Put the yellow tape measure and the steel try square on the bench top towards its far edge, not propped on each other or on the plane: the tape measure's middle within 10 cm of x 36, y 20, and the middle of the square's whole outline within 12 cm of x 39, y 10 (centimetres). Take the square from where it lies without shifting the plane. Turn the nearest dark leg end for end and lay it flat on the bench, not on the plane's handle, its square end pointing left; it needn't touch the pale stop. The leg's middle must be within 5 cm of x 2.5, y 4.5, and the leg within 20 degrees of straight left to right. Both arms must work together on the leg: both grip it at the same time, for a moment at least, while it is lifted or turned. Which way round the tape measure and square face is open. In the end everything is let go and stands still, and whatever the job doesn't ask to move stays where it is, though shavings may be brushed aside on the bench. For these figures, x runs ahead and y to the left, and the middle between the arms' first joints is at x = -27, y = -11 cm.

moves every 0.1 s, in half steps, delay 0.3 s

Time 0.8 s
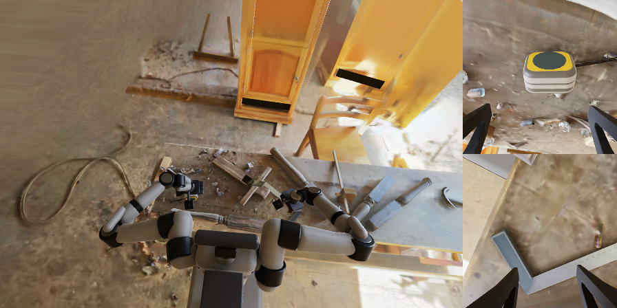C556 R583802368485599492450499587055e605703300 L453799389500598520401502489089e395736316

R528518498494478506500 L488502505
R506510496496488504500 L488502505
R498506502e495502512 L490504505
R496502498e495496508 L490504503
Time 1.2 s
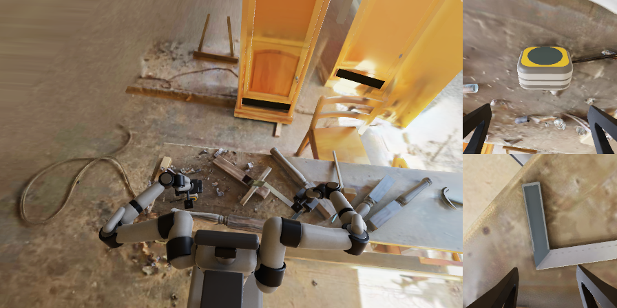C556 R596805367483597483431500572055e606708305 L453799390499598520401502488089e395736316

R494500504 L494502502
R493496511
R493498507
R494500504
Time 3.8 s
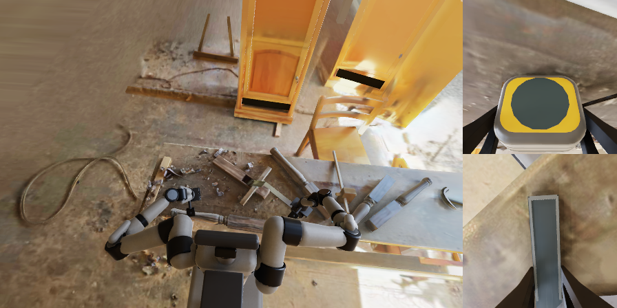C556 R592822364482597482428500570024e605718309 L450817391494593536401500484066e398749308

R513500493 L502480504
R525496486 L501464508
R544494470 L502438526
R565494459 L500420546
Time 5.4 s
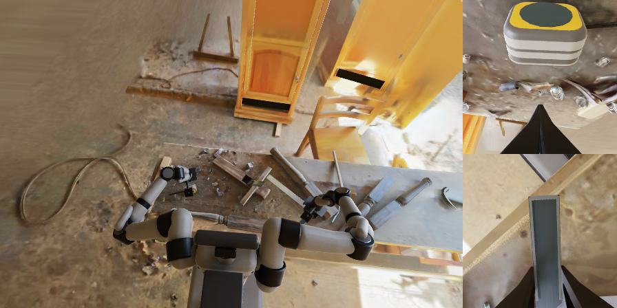C556 R602801355482597482429500570024e605702299 L447802412494593537402501481000e402748322

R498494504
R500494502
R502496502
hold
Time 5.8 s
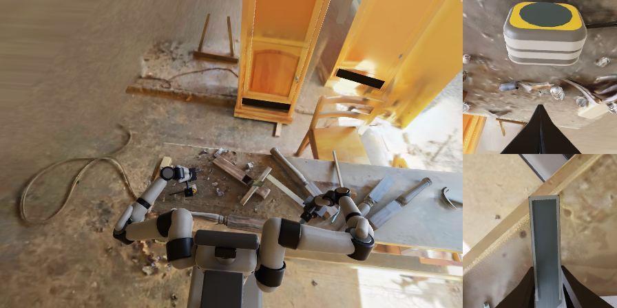C556 R601800356482597482429500570024e605702299 L447802412494593537402501482000e402748322

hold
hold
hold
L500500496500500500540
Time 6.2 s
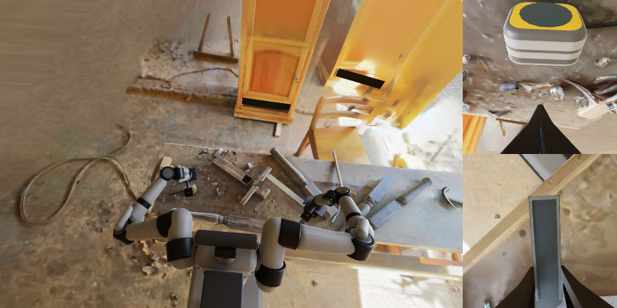C556 R602800356482597482429500570024e605702299 L447802412494593537402501482000e402748322

L501500490500500500540
L503500482500500500540
L506498473500502500540
L507500467500502500540
L505502465500502500533
L508506469498502500517
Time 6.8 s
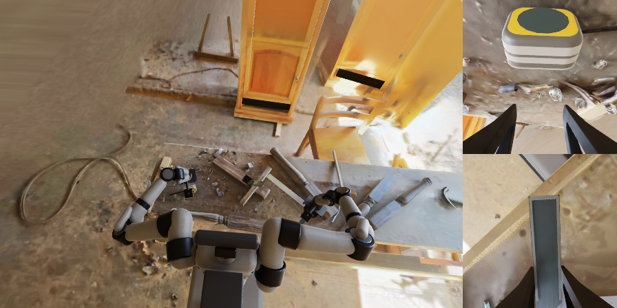C556 R602800356482597482429500570024e605702299 L447802409494593537402500482057e401747320

L508508475498502498506
L509512483
L507520489
L507530493
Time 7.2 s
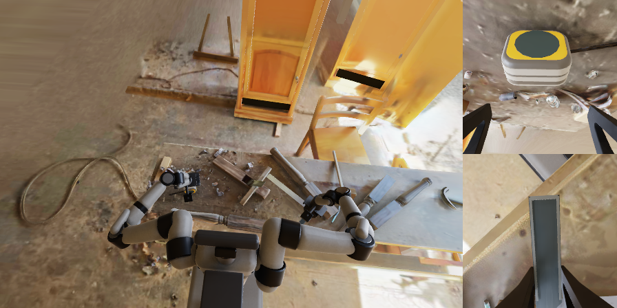C556 R602800356482597482429500570024e605702299 L447803404493593536401499483089e399746317

L506538498
L508544495
L502544498
L504532498
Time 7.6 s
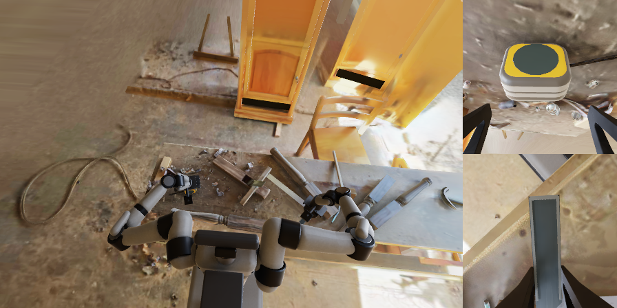C556 R602800356482597482429500570024e605702299 L448809403493593537401500483089e400748316

L504524498
L502516498
L500514498
L502508498500502500460
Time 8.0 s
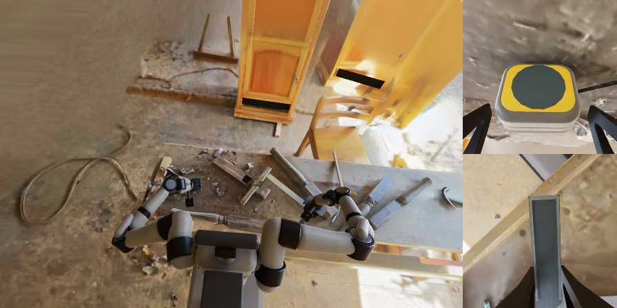C556 R602800356482597482429500570024e605702299 L448814403494593537401500483089e401752315

L502506498500502500460
L502502498500500498460
L500502498500500498460
L500502498500500500460
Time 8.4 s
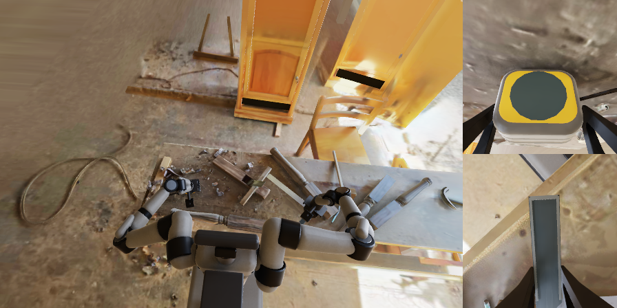C556 R602800356482597482429500570024e605702299 L448816403494593537401500484066e402753315

L502502498500500500460
L500488502
L500476504
L501450516
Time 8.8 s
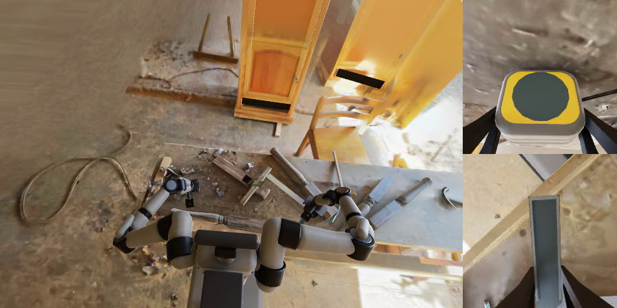C556 R602800356482597482429500570024e605702299 L448816402494593536401500483066e401752316

L496426530
L489424559506498502490
L482442574504496502490
L487468561
L504476544502498498490
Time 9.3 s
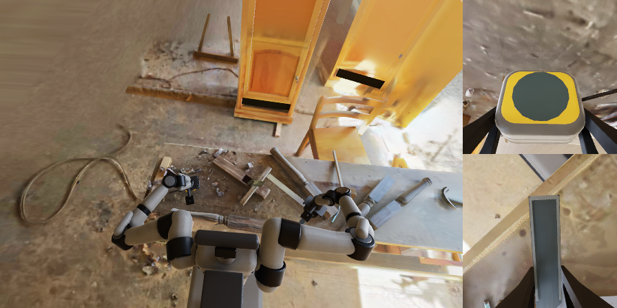C556 R602800356482597482429500570024e605702299 L448806407494593536401500484066e402750319

L504484524
L501490510
L500492504
L500492504
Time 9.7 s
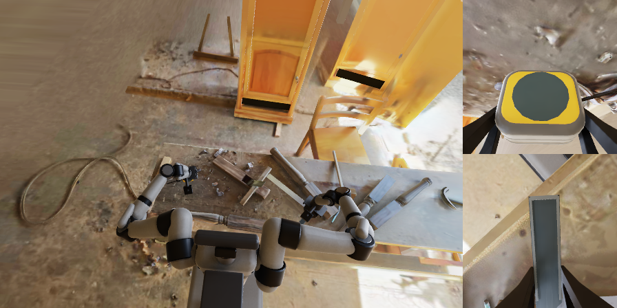C556 R602800356482597482429500570024e605702299 L446803416494593536402501481066e404749325

L500492504
L500492504
L500494504
hold
hold
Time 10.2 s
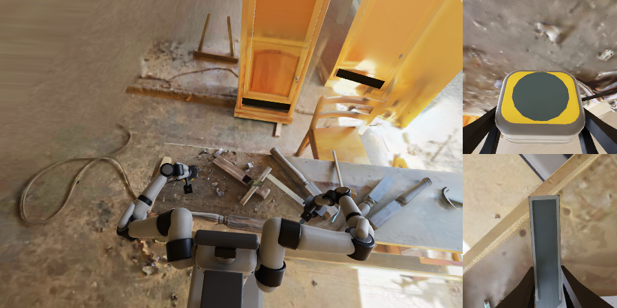C556 R602800356482597482429500570024e605702299 L446802416493593536402501481066e404749325

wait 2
R486494505500502500490 L497500512
R473488510500506500490 L494500525
R443478517500508500490 L490498549502498500490
R431472520498512500490 L487496567502496500490
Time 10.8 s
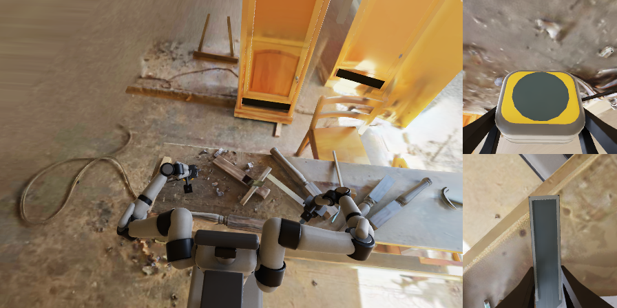C556 R600799357482597483430500571024e605701298 L445802418493593535402500481066e406749328

R418470525500514500490 L487494591504494498490
R416474529500516500490 L486492605504496498490
R410480525500516502490 L490504603502496498490
R412486527500516500490 L496514599504496498490
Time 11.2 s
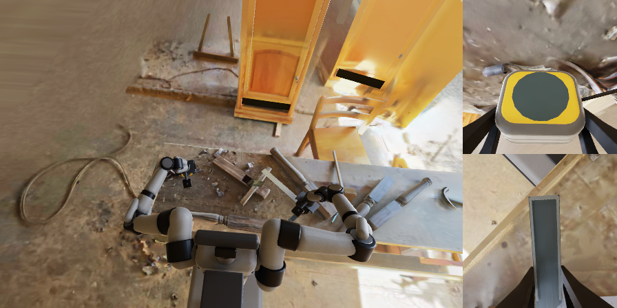C556 R586793362481597485437500578024e604699298 L440804432491593535403499477066e414749338

R404492528498514500490 L509534563
R404496530498514500490 L515548531
R402500528500514502490 L511542511
R402500526500514502490 L500530506
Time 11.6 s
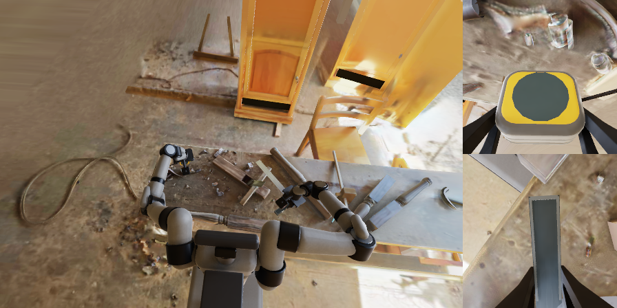C556 R568790369479597488448500586024e604699300 L438809447490593536403499475066e426747349

R402500526500514502490 L500518506
R400500528500514502490 L500516504
R400502528498514502490 L500510504502498498526
R398502528500512502490 L500506502500498498526
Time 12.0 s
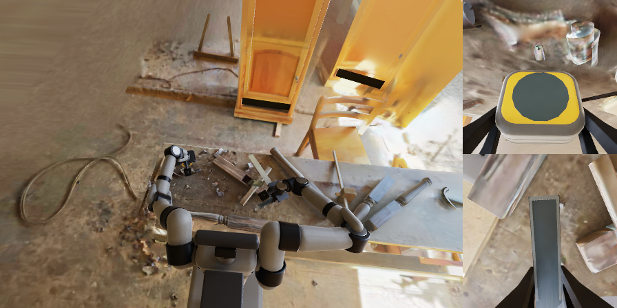C556 R552790375478597490458500591024e603703307 L439815448491593535403500475066e430747352

R398500528500512502490 L500504502500500500522
R396498528502514502490 L498502502502500500505
R396500530502514502490 L500478496
R398500532502514502490 L501458490
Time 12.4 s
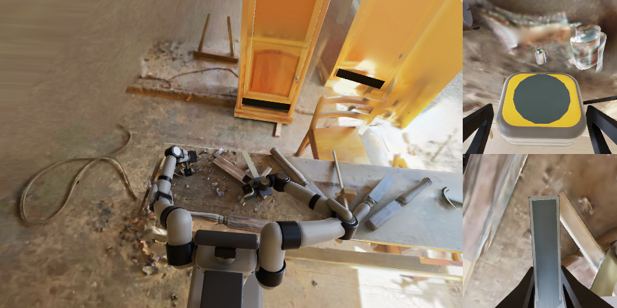C556 R531791381477597492470501596024e598711322 L439816448491593535403500475089e430748352

R400500534502516502490 L498420480500498500500
R401498536504516502490 L489398467
R398498534504514504490 L471416432492486499500
R398498532502514504490 L452450398484474497500
